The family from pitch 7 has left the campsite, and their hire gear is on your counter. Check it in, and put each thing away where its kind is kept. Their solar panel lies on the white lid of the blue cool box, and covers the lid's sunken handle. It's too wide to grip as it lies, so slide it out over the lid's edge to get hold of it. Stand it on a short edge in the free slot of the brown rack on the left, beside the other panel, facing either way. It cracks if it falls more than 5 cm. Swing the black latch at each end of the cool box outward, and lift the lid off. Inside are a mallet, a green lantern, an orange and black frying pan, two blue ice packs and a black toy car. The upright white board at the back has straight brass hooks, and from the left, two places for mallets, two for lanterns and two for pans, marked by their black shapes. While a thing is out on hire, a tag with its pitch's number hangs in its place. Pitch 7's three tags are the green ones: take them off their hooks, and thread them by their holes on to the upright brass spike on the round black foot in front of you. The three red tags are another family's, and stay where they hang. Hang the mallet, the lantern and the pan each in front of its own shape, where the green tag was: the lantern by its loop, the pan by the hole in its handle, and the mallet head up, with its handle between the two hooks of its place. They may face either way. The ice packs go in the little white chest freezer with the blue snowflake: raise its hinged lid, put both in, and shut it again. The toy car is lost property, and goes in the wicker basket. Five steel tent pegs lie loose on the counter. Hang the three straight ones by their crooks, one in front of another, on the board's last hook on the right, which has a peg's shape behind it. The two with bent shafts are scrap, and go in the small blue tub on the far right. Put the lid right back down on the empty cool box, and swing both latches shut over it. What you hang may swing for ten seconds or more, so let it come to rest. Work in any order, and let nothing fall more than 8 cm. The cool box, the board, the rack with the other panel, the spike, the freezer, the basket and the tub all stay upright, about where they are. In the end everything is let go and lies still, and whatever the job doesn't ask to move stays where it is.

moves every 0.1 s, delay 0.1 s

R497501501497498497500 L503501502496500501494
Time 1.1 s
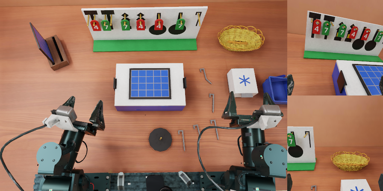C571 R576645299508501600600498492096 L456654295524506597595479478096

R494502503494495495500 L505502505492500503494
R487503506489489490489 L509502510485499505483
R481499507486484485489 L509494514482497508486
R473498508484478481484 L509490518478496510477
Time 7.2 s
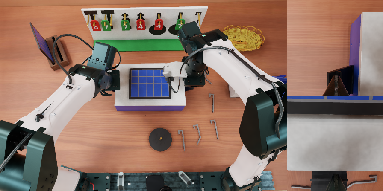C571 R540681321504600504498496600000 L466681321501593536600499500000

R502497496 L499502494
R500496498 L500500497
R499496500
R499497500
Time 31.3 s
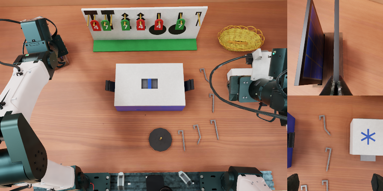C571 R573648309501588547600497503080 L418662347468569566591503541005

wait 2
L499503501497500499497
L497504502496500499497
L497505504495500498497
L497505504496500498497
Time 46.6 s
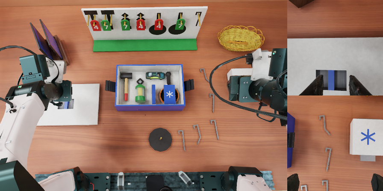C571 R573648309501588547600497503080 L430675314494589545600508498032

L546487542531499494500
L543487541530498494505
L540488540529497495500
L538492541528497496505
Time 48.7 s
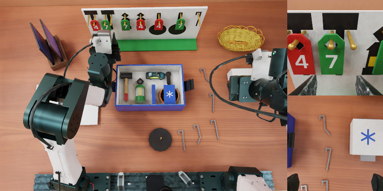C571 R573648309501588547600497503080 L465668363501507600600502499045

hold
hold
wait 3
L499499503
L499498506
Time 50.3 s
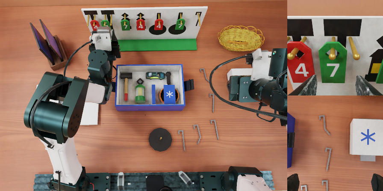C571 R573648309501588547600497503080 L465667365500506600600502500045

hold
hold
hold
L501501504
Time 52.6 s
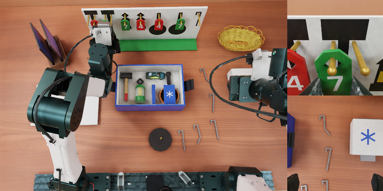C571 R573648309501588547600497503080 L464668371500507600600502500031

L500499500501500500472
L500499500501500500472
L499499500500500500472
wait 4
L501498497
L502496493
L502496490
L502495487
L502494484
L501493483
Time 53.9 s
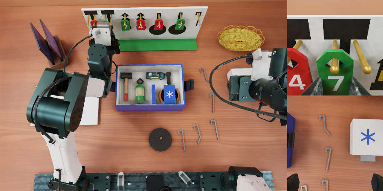C571 R573648309501588547600497503080 L464668370501507600600502499029

L501491483
L501490482
L501485473
L501480465
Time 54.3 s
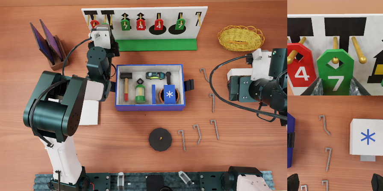C571 R573648309501588547600497503080 L464668366501509600600502499029

L508478453497502502490
L515479445492505504490
L525486437484509507490
L531490433479511508490
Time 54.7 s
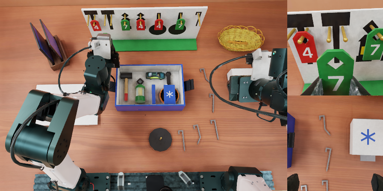C571 R573648309501588547600497503080 L467665352505520598600506494029

L534492431478513509490
L534492432479513508490
L533495433478513508490
L534494437478512508490
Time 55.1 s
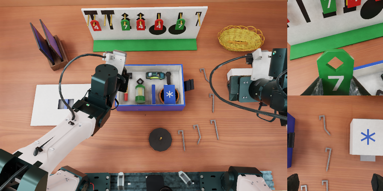C571 R573648309501588547600497503080 L478666327516555582595513473029

L536485443480511505490
L537483444481510504490
L537486443480510504490
L538489441478510503490
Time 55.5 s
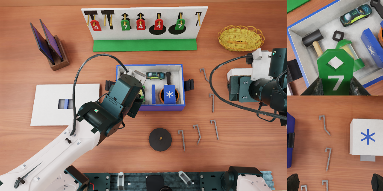C571 R573648309501588547600497503080 L489667305518581555586514452029

L539494441476509503490
L540500438473509505490
L539504438473509505490
L538506440474508504490
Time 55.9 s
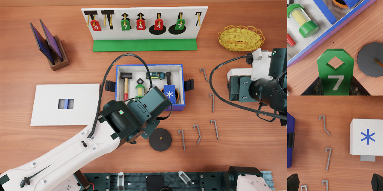C571 R573648309501588547600497503080 L501666285514596525577506436029

L530515451479505502490
L523523461484503501490
L513531473490500501490
L507537481494499500490
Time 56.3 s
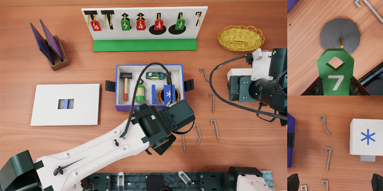C571 R573648309501588547600497503080 L511671272511599504571495429029

L497539484496498502490
L491537486497498504490
L492524489498499504490
L493514491498499503490
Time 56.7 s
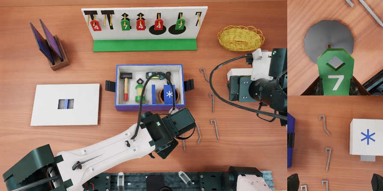C571 R573648309501588547600497503080 L513681270513599502570492429029

L494508492498499502490
L494508492
L494508493499499502490
L494507493499499502490
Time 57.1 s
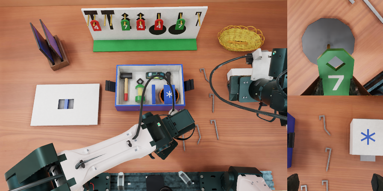C571 R573648309501588547600497503080 L513683269512599501570492429029

L495505494
L498502497
hold
hold
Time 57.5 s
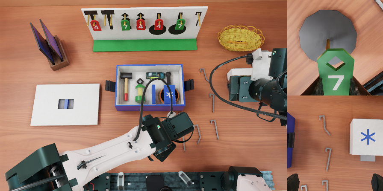C571 R573648309501588547600497503080 L511684267510599500571493430029

hold
L498501502500499501490
L496502504500498501490
L494502506500497501490
L495502504
L497501505
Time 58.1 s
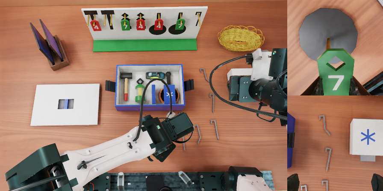C571 R573648309501588547600497503080 L511685267510600500572493431029

L498500504
L498500504
L498500504
L498500504
L499500503
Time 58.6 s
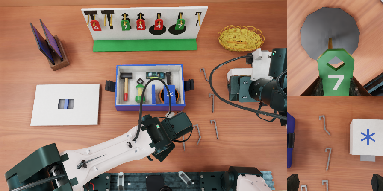C571 R573648309501588547600497503080 L510685268510600500572493431029

L499500502
hold
hold
hold
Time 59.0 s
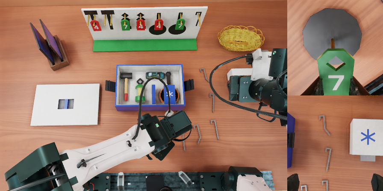C571 R573648309501588547600497503080 L510685268510600500573493432029

hold
L500505501499500502490
L499509502498500504490
L499514502497500505490
L501515501497500505490
L503513501498500504490
L504511501498500504490
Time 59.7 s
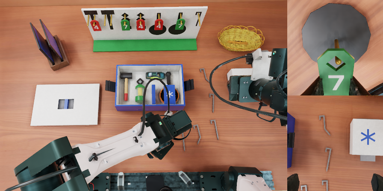C571 R573648309501588547600497503080 L509690268504600497574495433029

L504509502498500504490
L506505502
L507503503499501501490
L507503503499501501490
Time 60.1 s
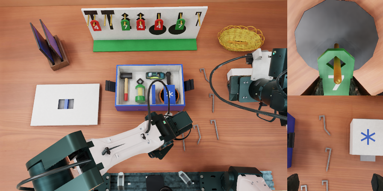C571 R573648309501588547600497503080 L508693268499600494574496433029

L507505503499501502490
L507505503
L507502503
L507499503
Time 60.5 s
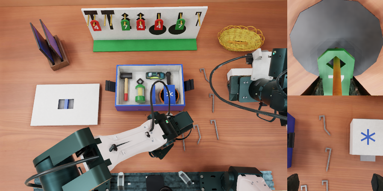C571 R573648309501588547600497503080 L508696268497600492574497433029

L507498503
L507498503
L507498503
L507498503
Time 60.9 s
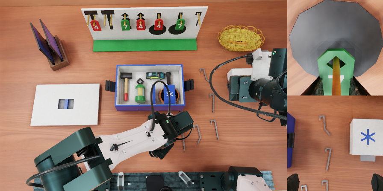C571 R573648309501588547600497503080 L508696268497600492574497433029

L504499502
L502499501
hold
hold
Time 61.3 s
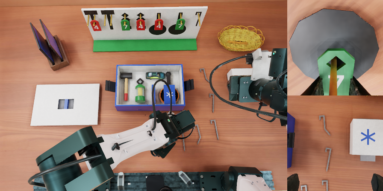C571 R573648309501588547600497503080 L509695269497600493574497433029

L501500500500500500517
L501500500500500500517
L501500500500500501514
hold
hold
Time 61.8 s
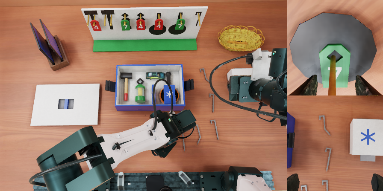C571 R573648309501588547600497503080 L510695269498600493574497433044

L498500499
L498500499
hold
hold
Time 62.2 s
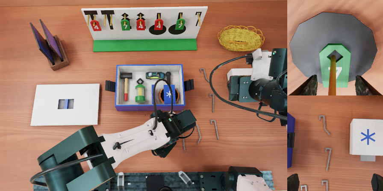C571 R573648309501588547600497503080 L510695269497600493574497433044

hold
L499492500
L499485500
L502469502
L505455503502500496500
L503449512504497493500
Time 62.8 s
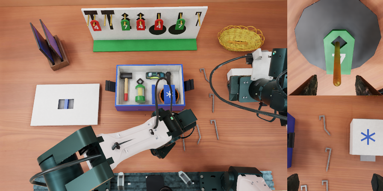C571 R573648309501588547600497503080 L508691268492599490574499433044

L501450519505494492500
L489463535506486492500
L480475547508481492500
L471482557509476492492
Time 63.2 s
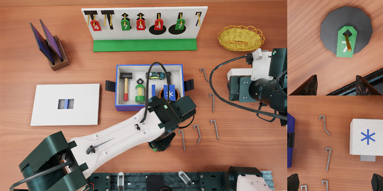C571 R573648309501588547600497503080 L506678274498600492580497440044

L467483561510474492492
L466484564510473492492
L465484564510472492500
L469483563511473492494
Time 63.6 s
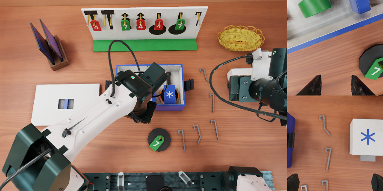C571 R573648309501588547600497503080 L493676293505600500594496467034

L470485560510474493500
L477495547506480496500
L483506536501484498500
L491516521497491500500
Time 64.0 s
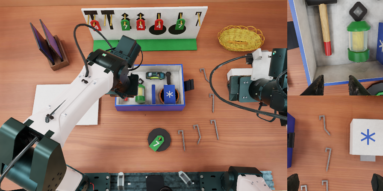C571 R573648309501588547600497503080 L483673310509599511599492492030

L497518514496495501500
L500511508498497500500
L501503507
L501498506502498498500
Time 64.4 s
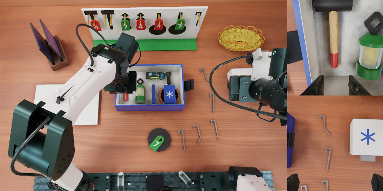C571 R573648309501588547600497503080 L482678313506600505600494497030

L501497506502498498500
L500498506
L500498505
L500498504
L501498502
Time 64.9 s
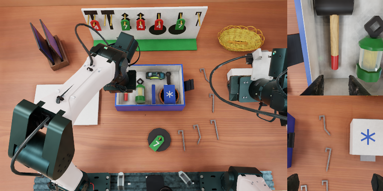C571 R573648309501588547600497503080 L481678314507600506600493498030

L501498502
hold
hold
hold
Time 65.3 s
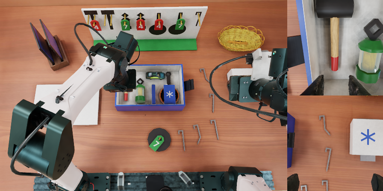C571 R573648309501588547600497503080 L481678314507599507600493499030

hold
L501506501498500501500
L501512503497500501500
L501523505494500502500
L500528505493500503500
L500526504494500503500
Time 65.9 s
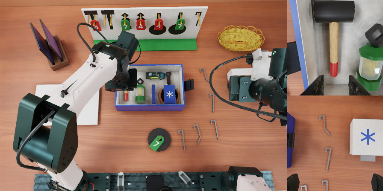C571 R573648309501588547600497503080 L482682316506600504600494500030

L500521502495501503500
L500517502496501502500
L499515501496501502500
L499514500496501502500
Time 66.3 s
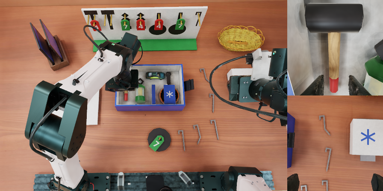C571 R573648309501588547600497503081 L482688317504600499600496500030

L499512499496501502500
L499512498496501502500
L499512497496501502500
L498512497496501502500
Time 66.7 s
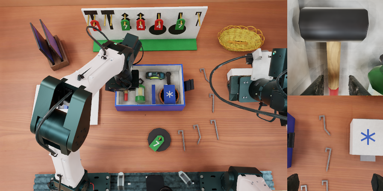C571 R573648309501588547600497503081 L482691318503600496600497500030

L498510497497501502500
L498507497497501502500
L498506497
L498505496
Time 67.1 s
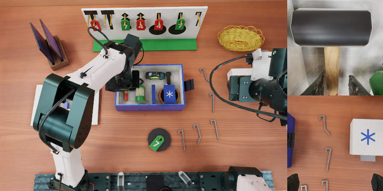C571 R573648309501588547600497503081 L482693318503600495600497500029

L498504496
L498504496
L498504497
L498503497
L498503497
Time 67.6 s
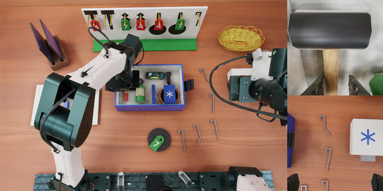C571 R573648309501588547600497503081 L483693318503600494600497500029

L498502497
L498502497
L498502498
L498502498
L498502499
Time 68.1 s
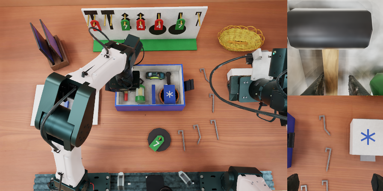C571 R573648309501588547600497503081 L483693318502600494600498500029

L498501499
L498501499
hold
L498501499
L498501499
hold
L498501499
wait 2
L499501499500499500472
L499501499500499500472
L500501499500499499490
L501501499500500499490
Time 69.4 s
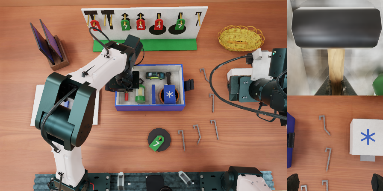C571 R573648309501588547600497503081 L482694318501600494600499499011

L501501499500500499490
hold
L500501498
L500501498
L500501498
L500500498
L500501498
L500501498
L500500498
L500500498
L500501498
L500501498
L500501498
L500501498
L501493497502500498490
L503484497504500497490
L504466497509501495490
L507448500514501492490
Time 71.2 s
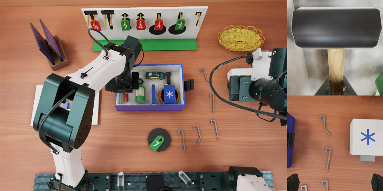C571 R573648309501588547600497503081 L481693316501600494600499499011

L510430505521502490490
L512421508524502488490
L507432512527502491490
L504446516529501493490
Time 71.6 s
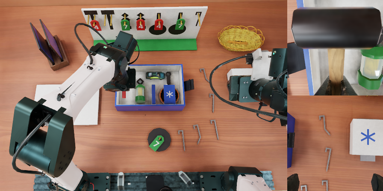C571 R573648309501588547600497503081 L481677316508599512600492499011

L498464522532500497490
L493473526534499499490
L489478529535499502490
L486479529535499503490
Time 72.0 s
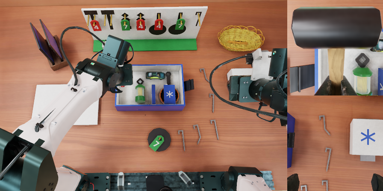C571 R573648309501588547600497503081 L479670324510588546599489498011

L485479529535499505490
L483479529535499506490
L482480529535498506490
L482481528535498507490
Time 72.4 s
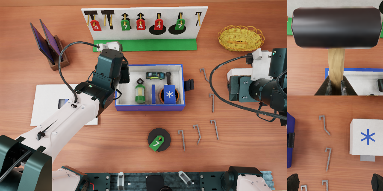C571 R573648309501588547600497503081 L475669335507562578600492498011

L483485528533498508490
L484495527529498509490
L487502528523499509490
L490502530520499508490
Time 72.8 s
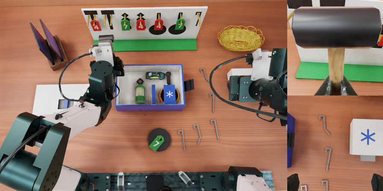C571 R573648309501588547600497503081 L469665345501525597600495500011

L497501530512501507490
L502498531506502505490
L508483533507503503490
L510474533509504501490
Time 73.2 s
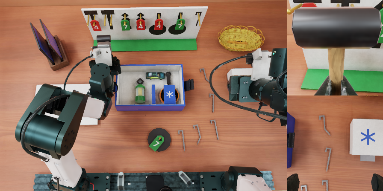C571 R573648309501588547600497503081 L464672352496518598600502504011

L510477524507504500490
L510480516506505500490
L510480512506505500490
L511480511506505500490
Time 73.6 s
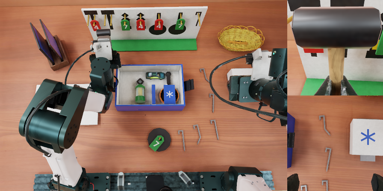C571 R573648309501588547600497503081 L464671356495516599600502505011

L511479511506505500490
L511479511506505500490
L509483509505504500490
L506489505503502500490
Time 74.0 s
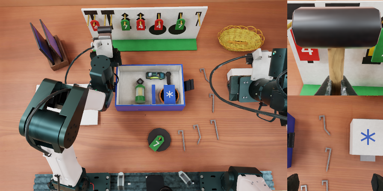C571 R573648309501588547600497503081 L466669358497513599600502502011

L503493502
L502495501
L501496500
L501496500
L501497500
L501497500
L500497500
L500498500
L500498500
L499498500
L499498500
L500498500
L500498500
L500498500
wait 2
L500498504
L500497509502500499490
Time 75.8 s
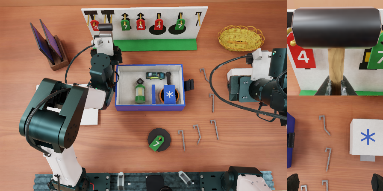C571 R573648309501588547600497503081 L466667359499512599600503501011

L501498511
L501503510
L500510509
L499515509498499500490
